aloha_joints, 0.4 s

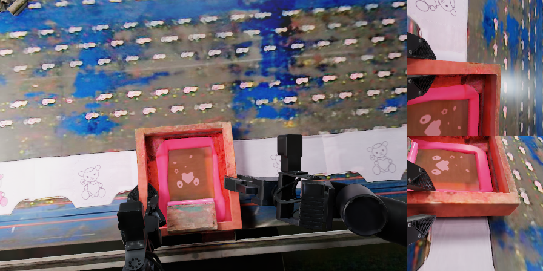R joints -17 -59 59 -130 -111 14 -43, 278 -43 53, 27 51 -82, -1 -85 -53, 35. L joints 47 10 -11 -147 11 47 21, 275 178 53, 70 2 -71, 0 -100 -2, 22. Camera 218 37 994, 19 -2 -98, -11 -99 0
[0.812, 0.172, -0.184, -2.572, 0.188, 0.821, 0.366, 0.21, -0.291, -1.022, 1.030, -2.269, -1.929, 0.241, -0.758, 0.34]

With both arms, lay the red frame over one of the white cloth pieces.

[0.780, 0.239, -0.221, -2.473, 0.272, 0.720, 0.439, 0.00, -0.272, -1.022, 1.038, -2.225, -1.894, 0.242, -0.691, 0.00]
